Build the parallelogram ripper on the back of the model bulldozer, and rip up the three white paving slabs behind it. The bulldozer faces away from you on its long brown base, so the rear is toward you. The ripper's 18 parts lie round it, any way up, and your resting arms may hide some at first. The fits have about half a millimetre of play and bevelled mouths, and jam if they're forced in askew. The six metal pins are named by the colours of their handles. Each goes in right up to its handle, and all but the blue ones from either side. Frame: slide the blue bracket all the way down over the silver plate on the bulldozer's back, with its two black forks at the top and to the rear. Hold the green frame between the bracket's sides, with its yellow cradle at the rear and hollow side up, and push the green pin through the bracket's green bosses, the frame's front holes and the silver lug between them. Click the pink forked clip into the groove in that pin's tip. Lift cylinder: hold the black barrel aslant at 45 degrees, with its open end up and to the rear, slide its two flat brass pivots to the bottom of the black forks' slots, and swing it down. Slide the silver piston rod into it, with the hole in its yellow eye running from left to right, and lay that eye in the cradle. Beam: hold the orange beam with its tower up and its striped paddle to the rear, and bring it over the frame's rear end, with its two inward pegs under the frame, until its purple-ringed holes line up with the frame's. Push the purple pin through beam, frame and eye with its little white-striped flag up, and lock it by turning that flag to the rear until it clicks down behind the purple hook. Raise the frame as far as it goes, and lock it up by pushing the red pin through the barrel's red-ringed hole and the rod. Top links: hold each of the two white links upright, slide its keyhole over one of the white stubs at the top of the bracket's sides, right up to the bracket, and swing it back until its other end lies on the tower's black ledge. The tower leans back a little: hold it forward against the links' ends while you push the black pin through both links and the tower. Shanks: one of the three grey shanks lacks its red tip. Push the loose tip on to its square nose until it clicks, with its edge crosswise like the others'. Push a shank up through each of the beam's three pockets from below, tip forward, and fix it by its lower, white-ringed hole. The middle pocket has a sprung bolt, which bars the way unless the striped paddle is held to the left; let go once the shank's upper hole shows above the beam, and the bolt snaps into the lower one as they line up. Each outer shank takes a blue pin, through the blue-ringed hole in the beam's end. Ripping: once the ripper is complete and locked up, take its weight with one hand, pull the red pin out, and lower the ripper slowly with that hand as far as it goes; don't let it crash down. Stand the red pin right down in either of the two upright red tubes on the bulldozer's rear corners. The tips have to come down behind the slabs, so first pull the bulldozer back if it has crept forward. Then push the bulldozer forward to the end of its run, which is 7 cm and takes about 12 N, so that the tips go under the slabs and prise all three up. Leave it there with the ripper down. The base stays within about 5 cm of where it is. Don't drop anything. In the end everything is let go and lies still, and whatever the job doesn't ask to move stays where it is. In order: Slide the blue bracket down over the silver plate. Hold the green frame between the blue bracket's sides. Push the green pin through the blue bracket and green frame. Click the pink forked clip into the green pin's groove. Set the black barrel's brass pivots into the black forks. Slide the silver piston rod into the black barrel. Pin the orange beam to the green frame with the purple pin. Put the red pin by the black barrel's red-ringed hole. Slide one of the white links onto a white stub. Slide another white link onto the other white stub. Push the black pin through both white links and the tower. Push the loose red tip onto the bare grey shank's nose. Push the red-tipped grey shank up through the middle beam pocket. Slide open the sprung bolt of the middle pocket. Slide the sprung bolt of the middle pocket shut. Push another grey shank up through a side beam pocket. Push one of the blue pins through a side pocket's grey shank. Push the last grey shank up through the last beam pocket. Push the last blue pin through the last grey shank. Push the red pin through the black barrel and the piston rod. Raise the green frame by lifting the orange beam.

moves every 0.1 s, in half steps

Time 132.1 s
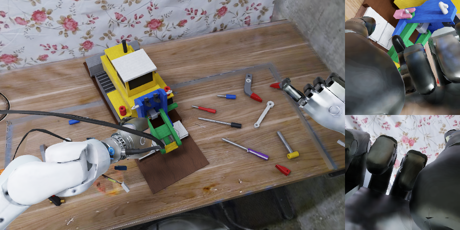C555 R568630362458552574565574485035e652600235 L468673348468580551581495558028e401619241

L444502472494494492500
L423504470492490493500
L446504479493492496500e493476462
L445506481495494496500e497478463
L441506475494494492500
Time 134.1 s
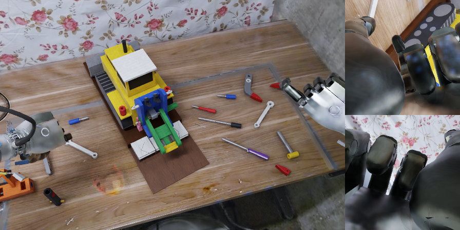C555 R568630362458552574565574485035e652600235 L419671346478590537566486574029e400614227

L491502514e508532521
L496500513501500496500
L491498514
L493504510499500497500
L495506509
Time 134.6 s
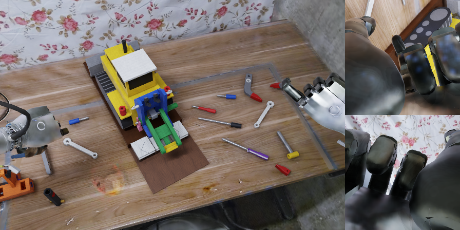C555 R568630362458552574565574485035e652600235 L416670350479590537565485574029e401618231

L498504506
L502504501
L503506497
L503506497
L503506497
L504506495
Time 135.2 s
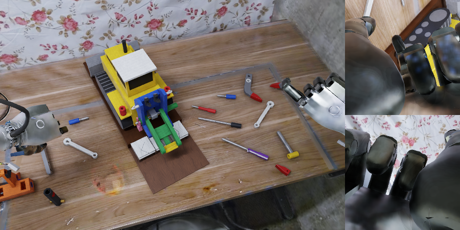C555 R568630362458552574565574485035e652600235 L416670351479590537565485574029e401618232

L503506497
L503504497
hold
Re491526487
Re483550474
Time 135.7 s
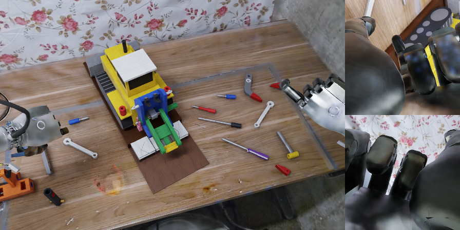C555 R568631362458553574566574484035e651603233 L416671350479591537565485574029e401619232

R501494503e475566467
R499492502e471570470
R499496502e465576470
Re460582473
Re453586475
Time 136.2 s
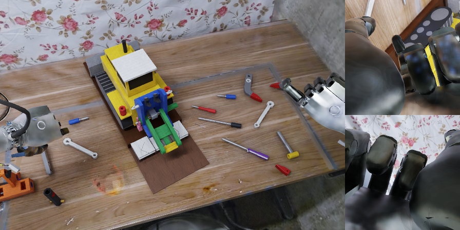C555 R569630362459552574565574485035e645616227 L416671350479591537565485574029e401619232

Re450588478
Re445588483
Re441586488
Re438586491
Re434584496
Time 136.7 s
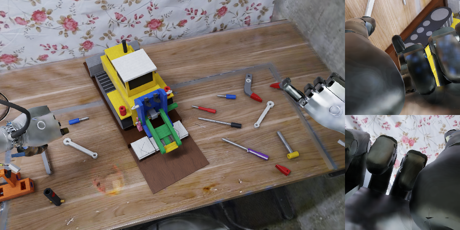C555 R569630362458552574565574485035e636631224 L416671350479591537565485574029e401619232

Re432582502
Re431578506
hold
hold
R497506497
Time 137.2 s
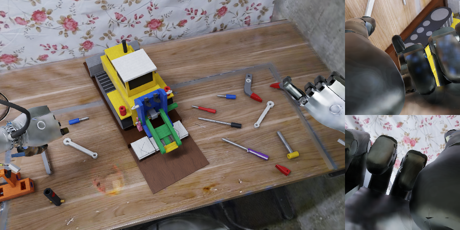C555 R569629362458552575565575485035e627641224 L416671350479591537565485574029e401619232

R497508497
R498504499
hold
hold
hold
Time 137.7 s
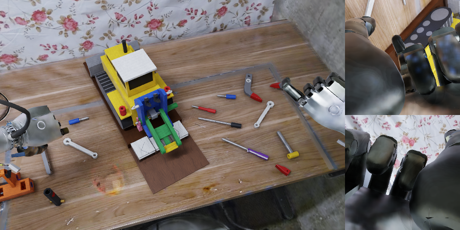C555 R568630362458552575565574485035e626642225 L416671350479591537565485574029e401619232

hold
hold
L500500500497490491500
L500500500491482481500
L496502501488480477500
L496502501488480477500
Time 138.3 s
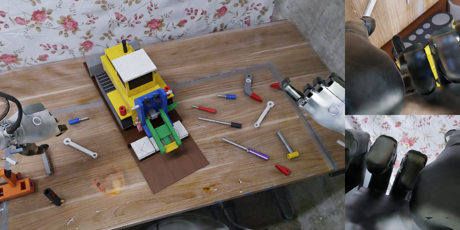C555 R568630362458552574565574485035e625643225 L416671350487595529554482582029e401620233

L498502499489480480500
L498504499489480480500
L498506499493488487500
L498506499497496495500
hold
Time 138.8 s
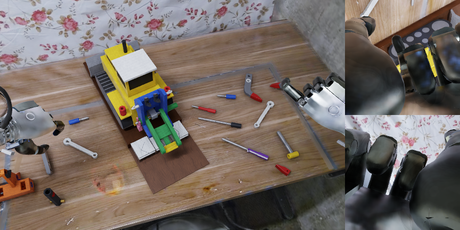C555 R568630362458552574565574485035e625643225 L416671350495597523544481588029e401620233

hold
hold
hold
hold
R497498503501500504500e497504501
R492494512499502510500e495512511
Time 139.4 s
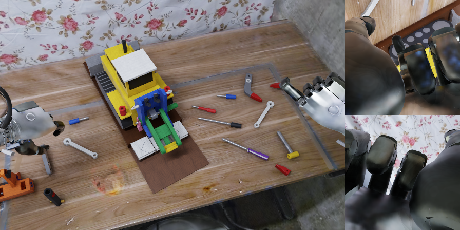C555 R568629362457551575564575485035e625644226 L416671350495597523543481588029e401620233

R483488528496504520500e488524526
R474482544495504530500e483536543
R460478555493504537500e476544557
R445480565487502542500e470550570
R424482569481500547500e463552585
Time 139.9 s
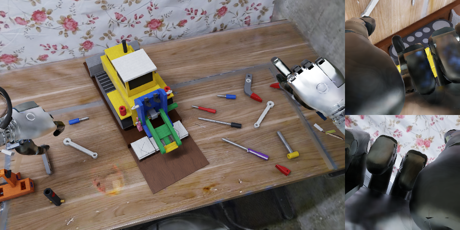C555 R559625374446544572539589475035e619652237 L416671350495597523543481588029e401620233

R405486571476496549500e458552596
R377494567469488547500e452546607
R350502558464482543500e447540618
R323504544459474538500e443532623
R297514519453466530500e440520626
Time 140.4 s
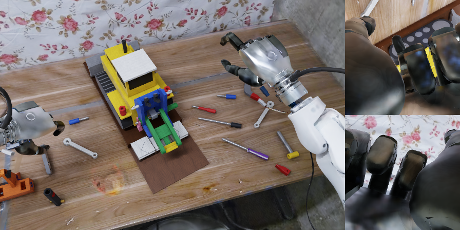C555 R526627387423540549511585448035e608662262 L416671350495597523543481588029e401620233

R280520493452462519500e440508626
R273528463451456508500e441498624
R276540431451452497500e443486623
R295550405454452488500e446476615
R318562383457452476500e450470608
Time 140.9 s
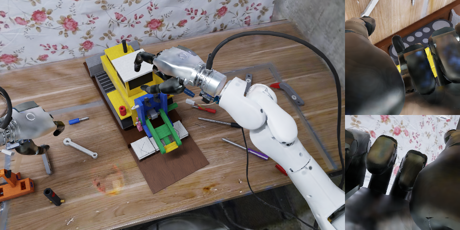C555 R474639372414551496535554423035e594660290 L416671350495597523543481588029e401620233

R351572372461454469500e453464598
R388578373465458464500e458460590
R426582381470462461500e465458579
R457580395476468461500e471458566
R480572414482474463500e477462556
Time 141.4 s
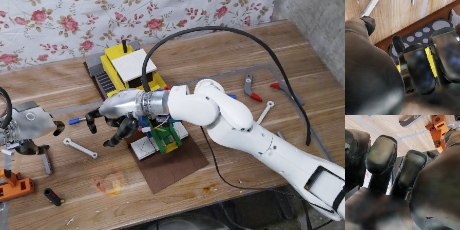C555 R453658342440566454570516431035e585652308 L416671350495597523543481588029e401620233

R496562432485480468500e480468544
R503548455491486476500e486476531
R505532476495492484500e492484519
R504518493499498491500e497492510
R503508499
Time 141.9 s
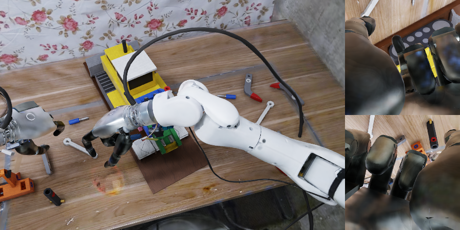C555 R453665333455570445578501437035e582647314 L416671350495597523543481588029e401620233

R503506499
R503506499
R504506501
R504506501
R502504501
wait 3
R479518494 L507474511500500494500
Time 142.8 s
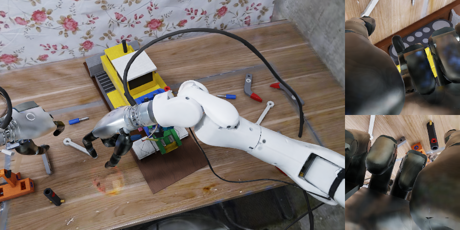C555 R453667333455571446577501437035e582647314 L417670350496597523543481588029e401620234

R456536486 L516448522499500489500
R451538481 L513442527499500489500
R450538480 L515440528499500489506
R445540483497498501500 L517436526500500487506
R450536480 L515440526501500490500
